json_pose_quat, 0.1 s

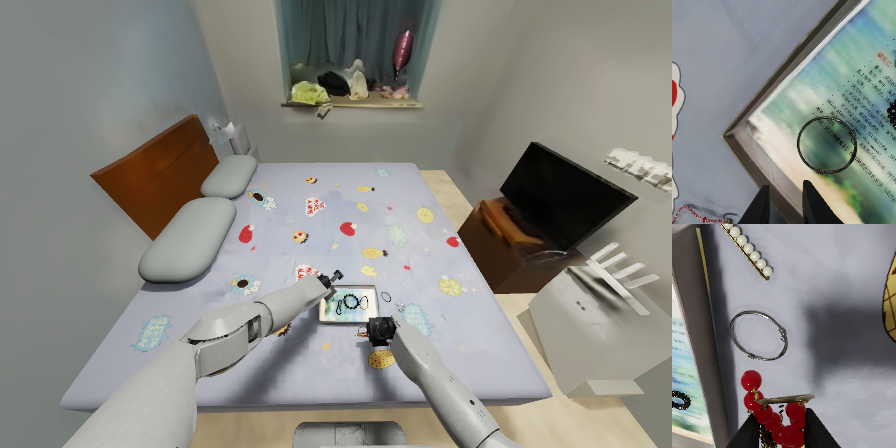R 447 -88 96, 18 24 -95, -98 -7 -20, 22. L 648 105 95, 37 -6 -93, -70 -67 -23, 16. Base. Camera 155 62 1041, 71 0 -70, 0 -100 0
{"right": {"position": [0.447, -0.088, 0.096], "rotation": [0.151, -0.731, 0.666, 0.011], "gripper": 0.022}, "left": {"position": [0.648, 0.105, 0.095], "rotation": [0.048, -0.896, 0.401, -0.184], "gripper": 0.016}, "base": [0.000, 0.000, 0.000]}

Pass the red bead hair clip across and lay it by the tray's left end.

{"right": {"rotation": [0.150, -0.731, 0.665, 0.012], "gripper": 0.000}, "left": {"gripper": 0.020}}
